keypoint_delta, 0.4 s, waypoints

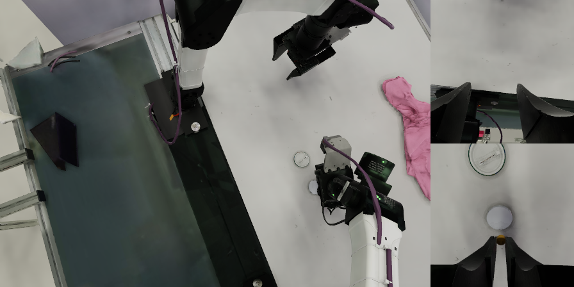R 276 760 42, -7 94 35, 98 -1 22, 10. L 179 697 354, -3 100 2, 53 3 -84, 59. Camera 814, 0 98 21, 100 0 0

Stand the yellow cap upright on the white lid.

R498507501503494511483495507 L497494502503498491499501499
